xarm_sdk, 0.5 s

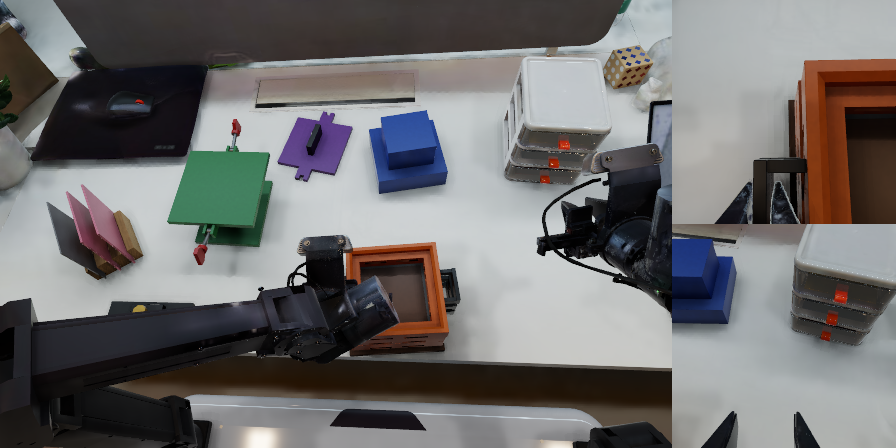R 293 -252 235, 81 15 -57, 18 -98 0, 29. L 222 77 98, 60 4 -80, 8 -100 1, 6. Camera -11 -9 742, 48 12 -87, 6 -99 -11
right.set_servo_cartesian([293.1, -252.0, 234.7, 180.0, -55.4, 10.5])
right.set_gripper_position(280)
left.set_servo_cartesian([222.2, 77.2, 97.9, 179.0, -37.3, 5.4])
left.set_gripper_position(57)

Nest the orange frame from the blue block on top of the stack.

right.set_gripper_position(290)
left.set_servo_cartesian([221.6, 78.6, 94.9, 179.7, -36.8, 5.1])
left.set_gripper_position(173)
